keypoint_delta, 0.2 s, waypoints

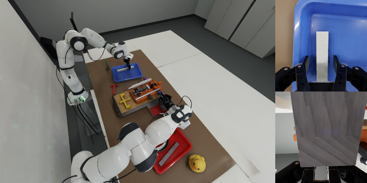R 203 817 603, -47 -1 88, -88 -1 -47, 21. L -108 929 1094, 14 99 8, 36 3 -93, 55. Camera 951, 0 79 61, 100 0 0

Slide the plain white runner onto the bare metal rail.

R499499500484501492519502511 L496501500506498489505502499
